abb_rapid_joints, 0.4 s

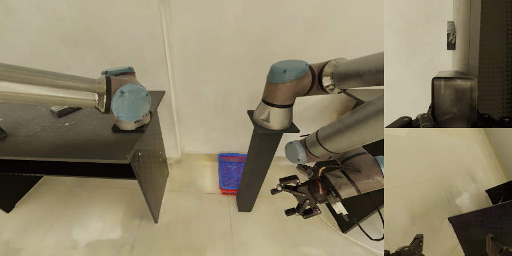R joints -81 -27 144 -196 -140 -138, -269 -280 559, 1 77 -64, 45 57 69, 87. L joints 212 -23 57 -34 -153 90, -229 868 749, 99 10 0, 0 0 -100, 49. Camera -566 1 1115, 80 5 -59, 4 -100 -3
T_ROB_R: MoveAbsJ [-80.5,-26.9,144.0,-195.5,-139.8,-137.8], vmax, fine, tool0;
T_ROB_R: g_MoveTo 87.4;
T_ROB_L: MoveAbsJ [212.1,-22.6,56.5,-34.4,-153.3,90.2], vmax, fine, tool0;
T_ROB_L: g_MoveTo 49.0;

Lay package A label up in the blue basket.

T_ROB_R: g_MoveTo 87.5;
T_ROB_L: MoveAbsJ [212.1,-24.6,56.7,-32.5,-153.2,90.2], vmax, fine, tool0;
T_ROB_L: g_MoveTo 9.4;
